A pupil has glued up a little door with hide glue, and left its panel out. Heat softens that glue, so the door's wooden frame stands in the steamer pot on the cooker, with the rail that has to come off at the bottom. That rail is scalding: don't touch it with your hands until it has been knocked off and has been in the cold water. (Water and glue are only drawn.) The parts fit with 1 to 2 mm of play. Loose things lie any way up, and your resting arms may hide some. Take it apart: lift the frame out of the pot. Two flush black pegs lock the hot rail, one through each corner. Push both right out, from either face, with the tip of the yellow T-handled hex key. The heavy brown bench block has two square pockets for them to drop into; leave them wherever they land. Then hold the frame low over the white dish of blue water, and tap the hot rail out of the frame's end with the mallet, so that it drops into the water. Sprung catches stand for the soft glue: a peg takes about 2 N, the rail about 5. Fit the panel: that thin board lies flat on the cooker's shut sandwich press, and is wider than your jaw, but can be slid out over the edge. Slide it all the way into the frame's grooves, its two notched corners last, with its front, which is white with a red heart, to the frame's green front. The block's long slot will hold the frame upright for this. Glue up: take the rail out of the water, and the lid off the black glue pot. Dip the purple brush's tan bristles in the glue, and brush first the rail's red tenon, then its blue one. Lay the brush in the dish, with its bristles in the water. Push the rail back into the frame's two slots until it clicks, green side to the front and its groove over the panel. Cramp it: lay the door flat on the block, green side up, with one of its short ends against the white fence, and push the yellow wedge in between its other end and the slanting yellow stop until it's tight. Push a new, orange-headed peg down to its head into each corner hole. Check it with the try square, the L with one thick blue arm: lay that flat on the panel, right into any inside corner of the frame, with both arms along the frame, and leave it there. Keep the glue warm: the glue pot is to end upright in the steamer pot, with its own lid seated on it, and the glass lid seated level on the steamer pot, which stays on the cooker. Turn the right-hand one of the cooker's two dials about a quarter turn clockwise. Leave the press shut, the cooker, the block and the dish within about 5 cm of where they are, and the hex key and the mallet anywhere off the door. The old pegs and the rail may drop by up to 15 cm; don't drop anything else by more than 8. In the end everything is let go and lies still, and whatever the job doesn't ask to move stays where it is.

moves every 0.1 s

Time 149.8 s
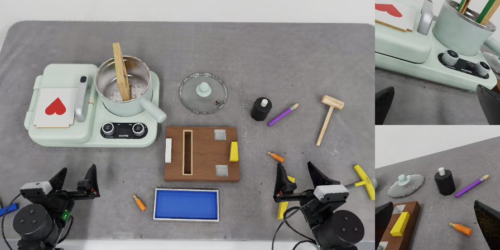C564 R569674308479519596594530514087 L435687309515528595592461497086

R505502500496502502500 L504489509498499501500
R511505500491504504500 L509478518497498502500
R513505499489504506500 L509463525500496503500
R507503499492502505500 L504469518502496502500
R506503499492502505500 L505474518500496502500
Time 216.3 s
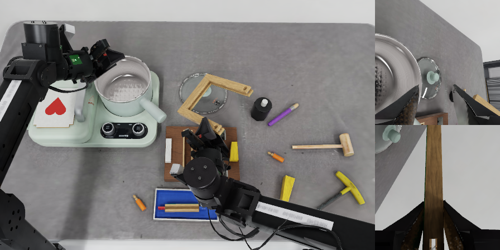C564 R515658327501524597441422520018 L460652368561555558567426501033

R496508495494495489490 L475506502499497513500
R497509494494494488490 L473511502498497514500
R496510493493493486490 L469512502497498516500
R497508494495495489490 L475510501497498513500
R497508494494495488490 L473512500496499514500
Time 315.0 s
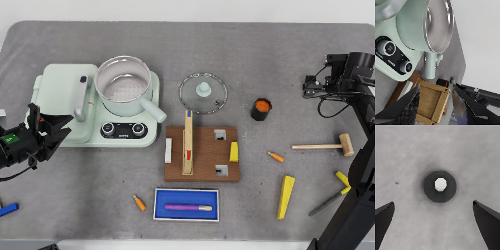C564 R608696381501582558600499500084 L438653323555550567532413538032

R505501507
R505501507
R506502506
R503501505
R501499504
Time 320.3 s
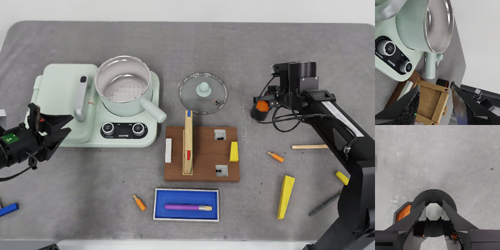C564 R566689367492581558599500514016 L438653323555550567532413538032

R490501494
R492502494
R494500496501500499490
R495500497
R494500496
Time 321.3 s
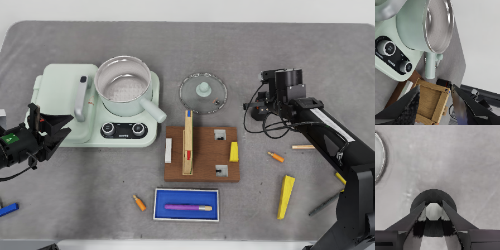C564 R560691364492581558599500514016 L438653323555550567532413538032

R501497499
R501497499
hold
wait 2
R500503500499500500490
R500506500
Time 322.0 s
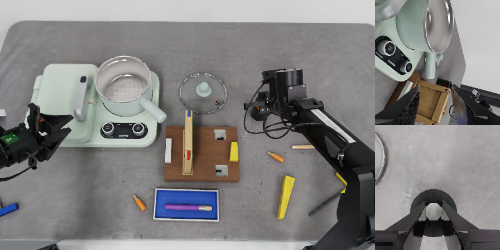C564 R560691364493581559599499514016 L438653323555550567532413538032

R500506500498500501490
R500507500
R500508500
R500508500
R500508500
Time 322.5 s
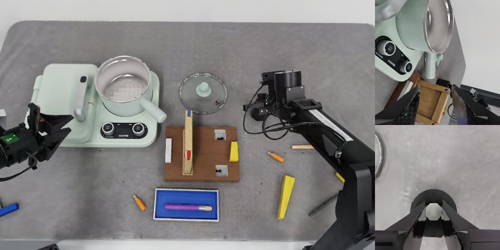C564 R561693364493581558599499513016 L438653323555550567532413538032

R500506500
R500503501
R500503500
R500503500
R500503500
R500503500
R500503499
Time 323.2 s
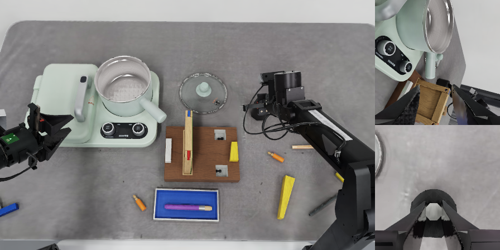C564 R561694364492581558599500513016 L438653323555550567532413538032

R500503499
R500503499
R500502499
R500502498
R500502498
R500502498
R500502498
R500502498
R500502498
R500502499
R500502499
R500501499499500500520
R500501499499500500520
R500501499499500500516
R504501500
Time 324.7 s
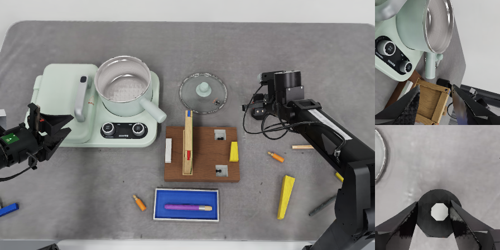C564 R559694364490581558599502515034 L438653323555550567532413538032

R504501500
R503501499
R503501499
R500483496500498500500
R497465493501496501500
R488451490503490505500
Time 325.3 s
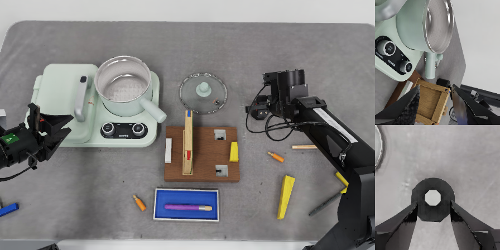C564 R561690361491584554599501515034 L438653323555550567532413538032

R479442492507485509500
R475449487507482511500
R474454483507480512500
R472459482509479512500
R472463481510478512500
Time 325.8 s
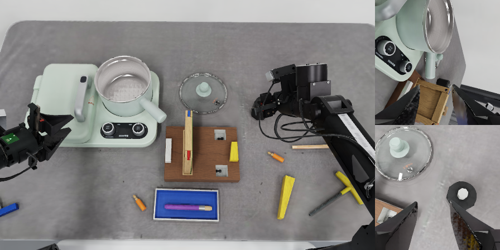C564 R553672352466578553591513539034 L438653323555550567532413538032

R472469481510478512500
R473472480510478512500
R472475480511478512500
R473476480512478512500
R473479480513479512500
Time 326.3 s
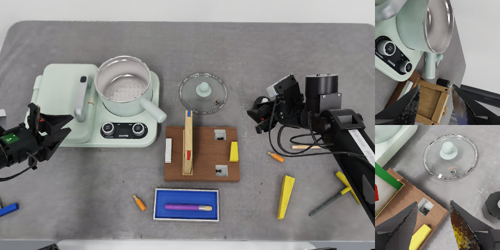C564 R544667341441567545573522564034 L438653323555550567532413538032

R473480480514479512500
R474483480514479513500
R474485479515478513500
R475488479516479513500
R475489479516479513500
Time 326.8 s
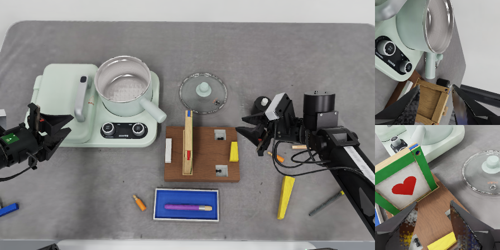C564 R535668330420551532549524584034 L438653323555550567532413538032

R474492479516479513500
R475495478517479513500
R476501477517480514500
R476504477517480514500
R478508479517482513500
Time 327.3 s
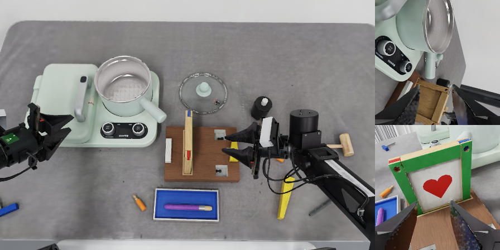C564 R527676319407533516522517596034 L438653323555550567532413538032

R481508482516484512500
R485504486514487511500
R489501490512489509500
R491501492511491507500
R492501492509492506500
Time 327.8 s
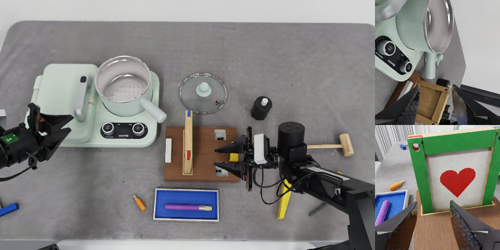C564 R522685314403523506508509599034 L438653323555550567532413538032

R493499493509493506500
R494496494508494506500
R494495495507494505500
R495495495507494505500
R495496495506495504500
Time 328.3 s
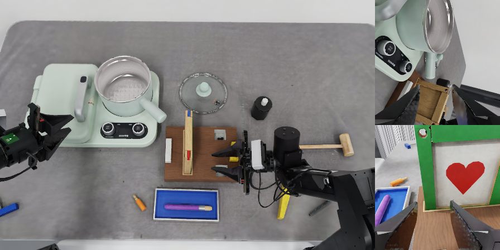C564 R521689312402520503504506600034 L438653323555550567532413538032

R495495495507495504500
R495494495506495504500
R496492496505495504500
R497490496505496504500
R497489496505496503500
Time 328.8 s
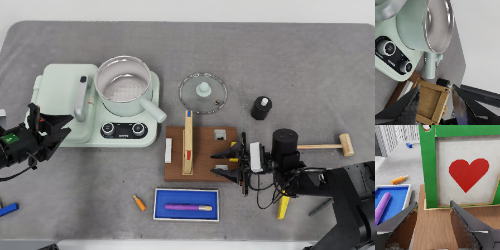C564 R521691312402519502503504600034 L438653323555550567532413538032

R497489497505496503500
R497489497504496503500
R497489498505496503500
R498491498504497503500
R499495499503498502500
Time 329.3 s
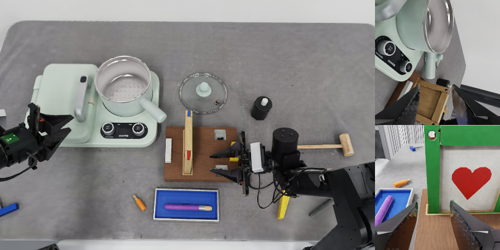C564 R520689311401516500500500600034 L438653323555550567532413538032

R499497499
hold
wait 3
R489502500500500500509
R481503500500500500509
R484503502500501499505
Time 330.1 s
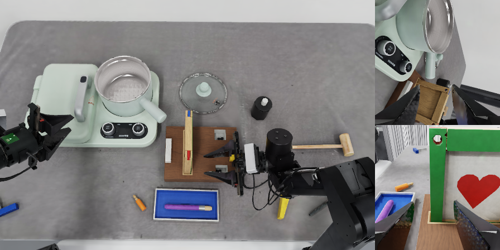C564 R515689310401516498498500600042 L438653323555550567532413538032

R487502503
R487503503
R487503503
R492502504
R493501504
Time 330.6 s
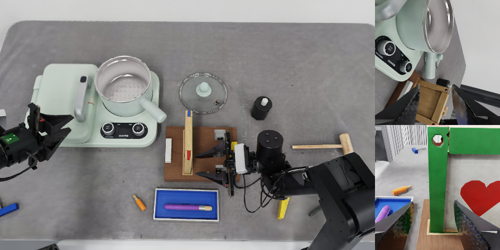C564 R510690310401516498498500600043 L438653323555550567532413538032

R493502504
R492502503
R493502503
R493502503
R496502503
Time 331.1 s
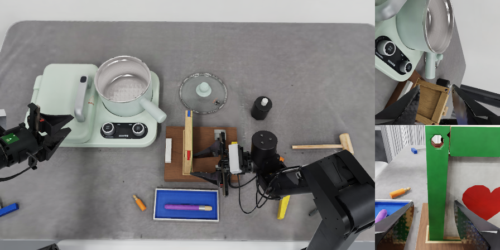C564 R507690310401516498498500600043 L438653323555550567532413538032

R498501503
R499501504
R500501503
R500501503
R500501503
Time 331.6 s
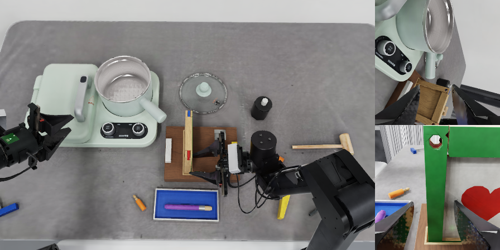C564 R506690311401516498498500600043 L438653323555550567532413538032

R500501502
hold
hold
hold
hold
R500500500501501500460
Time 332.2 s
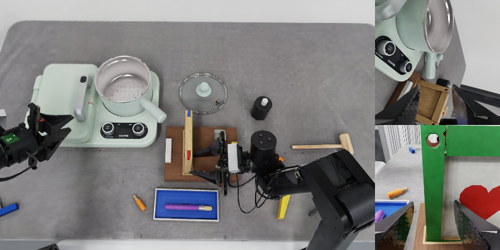C564 R506690311401517499499500600036 L438653323555550567532413538032

R500500500501501500460
R500500500500500500471
R500501500500500500483
R500501499500500500483
R500501500500500500483
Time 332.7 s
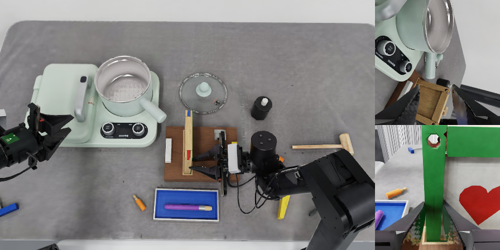C564 R506690311401516500500499600018 L438653323555550567532413538032

R500485500500500499490
R501470500500500497490
R501461500501499493490
R501462499501499489490
R502472498500500484490
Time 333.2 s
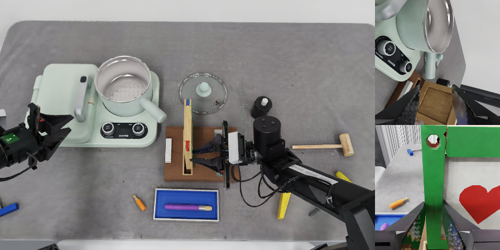C564 R507676312404527501501500600018 L438653323555550567532413538032

R503478497500499481490
R504485497501499479490
R505488496501499479490
R505492496501499479490
R504493497501499479490
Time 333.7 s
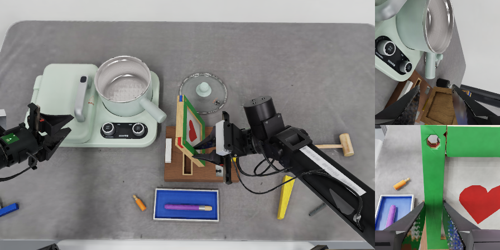C564 R508670312419558501502501600018 L438653323555550567532413538032

R504494498502498480490
R504496499502498480490
R504499499501499480490
R504500499501499480490
R505502499501499480490
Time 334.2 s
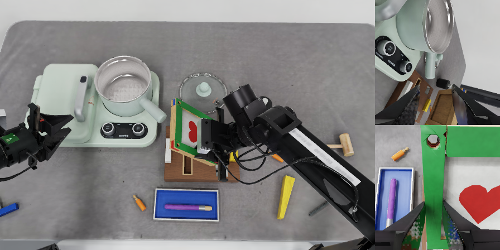C564 R509670311444583500501500600018 L438653323555550567532413538032

R505503500501499480490
R504506500501500480490
R504508500501500480490
R504510500501500480490
R505511501501500480490
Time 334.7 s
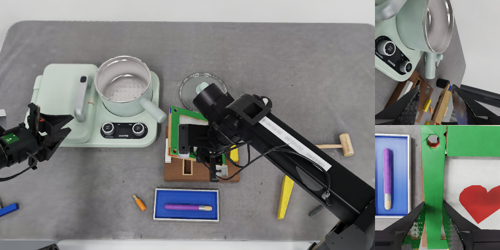C564 R510675311475597500499500600018 L438653323555550567532413538032

R505515501501501480490
R505517501501501480490
R505522501501501481490
R505523501501501483490
R504518501501501488490
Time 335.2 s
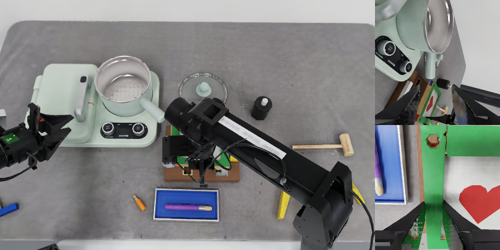C564 R512686311505600500499500600018 L438653323555550567532413538032

R502513501501501493490
R501511502501500495490
R501511501501500496490
R501510501501500497490
R500508501501501498490
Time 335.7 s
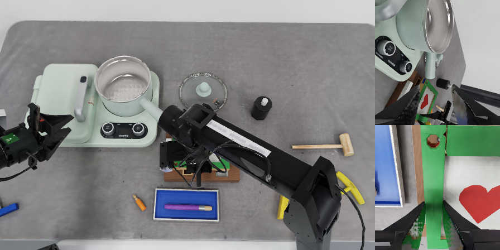C564 R512692311513599500499500600018 L438653323555550567532413538032

R500507501501501497490
R501507501
R501507501500500497490
R501505501
R501502501
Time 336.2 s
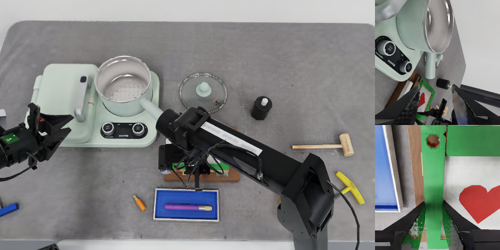C564 R512696311516599500499500600018 L438653323555550567532413538032

hold
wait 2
R500503501501500499490
R500506500502500498490
R499508500
R499506500
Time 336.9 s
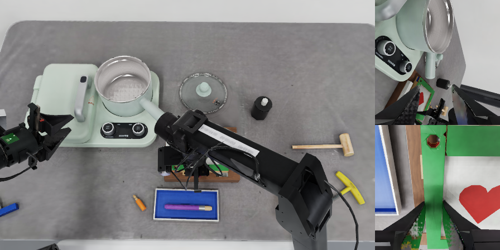C564 R512698311517598502499498600018 L438653323555550567532413538032

R500505501
R500506501
R498506501
R497504501
R498502500
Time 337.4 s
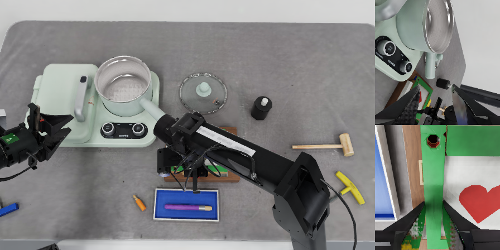C564 R512700311518598502499498600018 L438653323555550567532413538032

hold
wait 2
R499500500500500499514
R499500500500500499511
R499500500500500500508
hold
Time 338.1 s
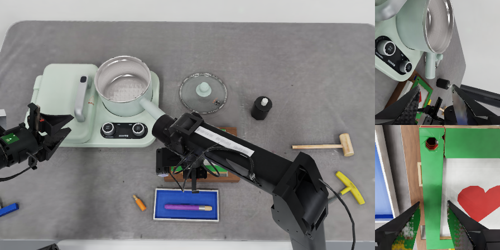C564 R511700311518598503499497600028 L438653323555550567532413538032

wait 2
R504491503501503501500
R508482506502506502500
R514481512504511505500
R517485516505514507500
R520493518506517508500
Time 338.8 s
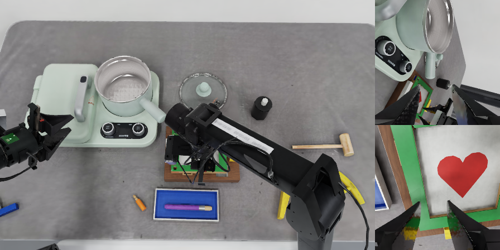C564 R518694316514599506514492599028 L438653323555550567532413538032

R519496519507518509500
R519497521507519510500
R519496522508519510500
R519496522508518510500
R519496522508518510500
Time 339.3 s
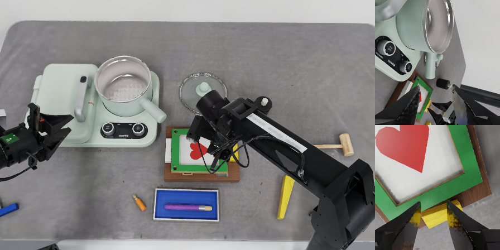C564 R529693326504599514544485589028 L438653323555550567532413538032

R519496522508519510500
R519495522508519510500
R518495523509518510500
R519495523509518510500
R519495523509519510500
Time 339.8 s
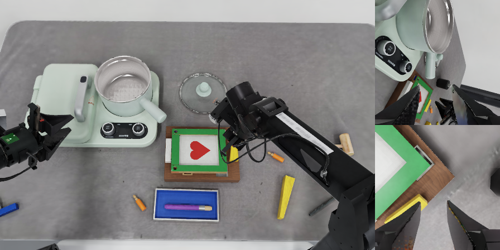C564 R539692336497596526570483569028 L438653323555550567532413538032

R520494524509519511500
R520494524509519511500
R520494524509518510500
R519494524509518510500
R520494524509519510500
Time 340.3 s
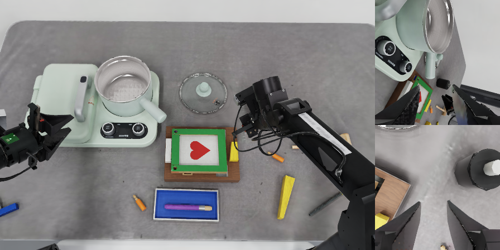C564 R550691346494592539589488543028 L438653323555550567532413538032

R518493523509518509500
R515493520508515508500
R512494516507512507500
R507495511505507505500
R505495509504505504500
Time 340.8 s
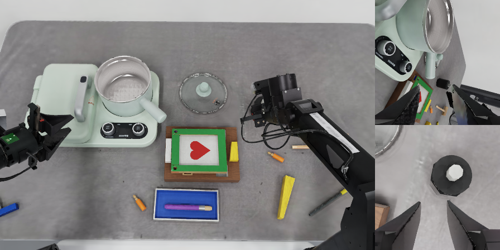C564 R557690352494588547597494524028 L438653323555550567532413538032

R506495509504505504500
R507496509504506503500
R505497509504505503500
R505497508504505503500
R506497508504505503500
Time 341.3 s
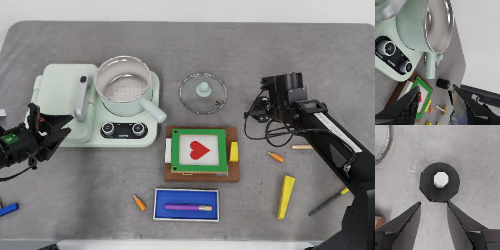C564 R560689355494586551599497515028 L438653323555550567532413538032

R506497508503505502500
R503497506503503502500
R501497505502502501500
R500497504
R500497503
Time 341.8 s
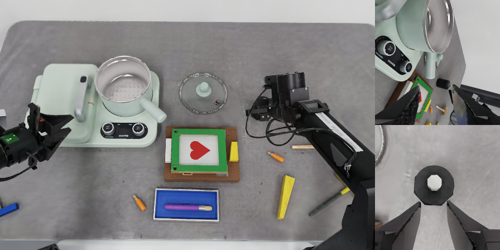C564 R561690356495585552599499512028 L438653323555550567532413538032

R499497503
R499497503
R499497503
R500498502
R500498501
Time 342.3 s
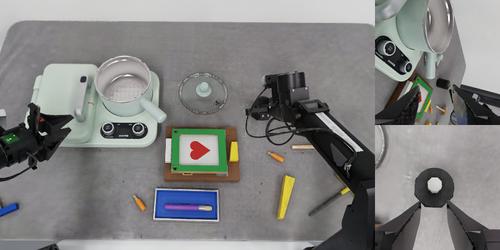C564 R561689357495585553599499511028 L438653323555550567532413538032

hold
hold
R499508507501501500540
R499515512501501500540
R499515510500501500538
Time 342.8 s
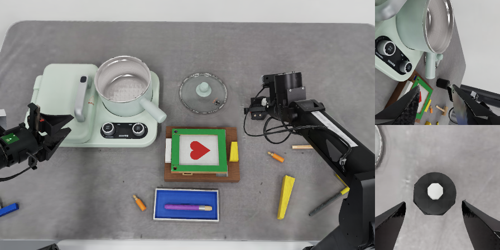C564 R561692359495584554599499511066 L438653323555550567532413538032

R500512508500501500519
R500511508501501500507
R500512508
R501509505
R501508503
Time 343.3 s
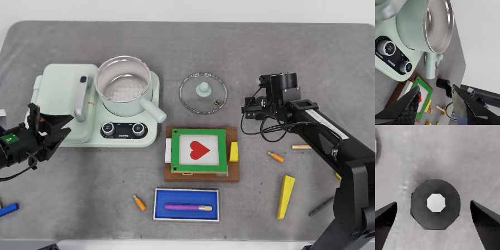C564 R560697363495584555599499510078 L438653323555550567532413538032

R501507504
R501509504
R502508504
R502507505
R501505503
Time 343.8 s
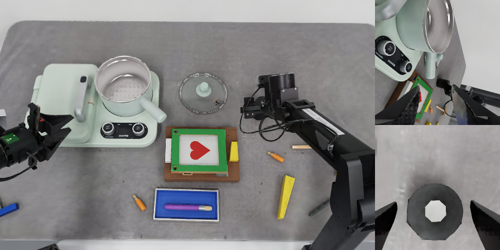C564 R560700364495584554599499510078 L438653323555550567532413538032

R501503501
hold
R501502500
R501502500
R501502500
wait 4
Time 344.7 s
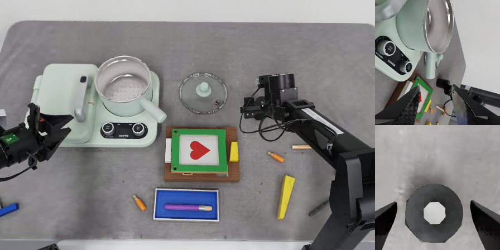C564 R561700364496584554600499510078 L438653323555550567532413538032

R500500500500500500460
R500500500500500500460
R500500500500500500460
R500500500500500500460
R500500500500500500460
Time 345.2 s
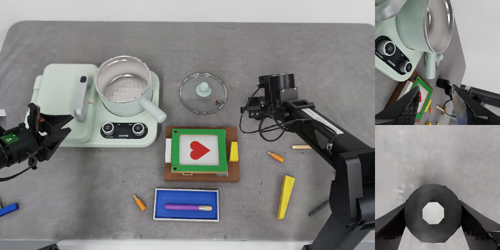C564 R561700364496584554600499510052 L438653323555550567532413538032

R500500500500500500460
R495486494
R490472488499501500490
R480465478498501501490
R474466471498502501490
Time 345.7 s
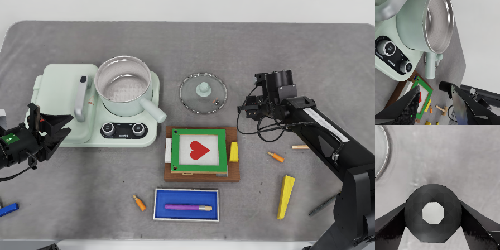C564 R555691359495585552600499510052 L438653323555550567532413538032

R475478465497502501490
R479484466497503501490
R483488468498504500490
R490493479499503500490
R491494478499503500490
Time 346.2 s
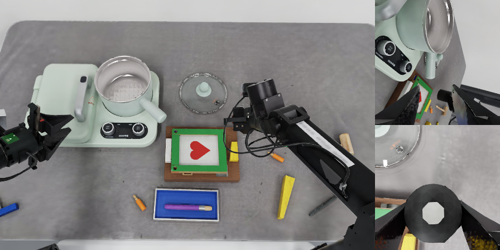C564 R546685345495587549600501508052 L438653323555550567532413538032

R491493472499503499490
R486491465
R492494477
R495496476500503500490
R495497470500504499490
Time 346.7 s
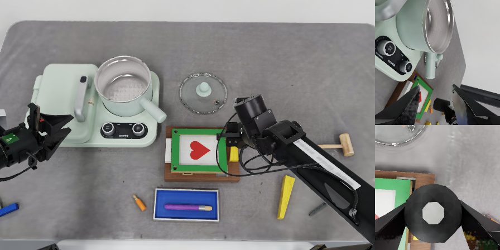C564 R540683332497588547600500507052 L438653323555550567532413538032

R492496463500503499490
R497497477
R501499476501503499490
R501500470502503499490
R499501462501503499490
